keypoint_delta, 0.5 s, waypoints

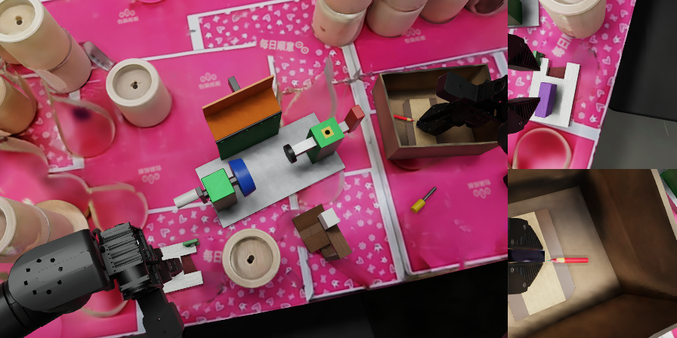R 436 994 371, -30 95 8, 28 0 96, 16. L -179 836 0, 1 100 0, -91 1 -42, 33. Camera 1021, 0 97 25, 100 0 0

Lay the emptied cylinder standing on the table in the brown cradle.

R500500500495500482505500518 L500500500496500498504500502
